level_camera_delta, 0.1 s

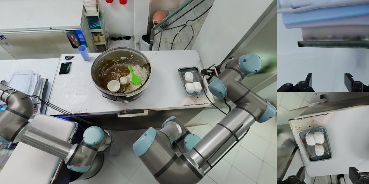R 441 659 477, 5 88 47, -100 0 9, 87. L -1149 894 473, -17 90 39, 5 41 -91, 67. Camera 1090, 2 88 47, 100 -2 0

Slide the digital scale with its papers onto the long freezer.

R500500500500500500501 L497504494500500500499
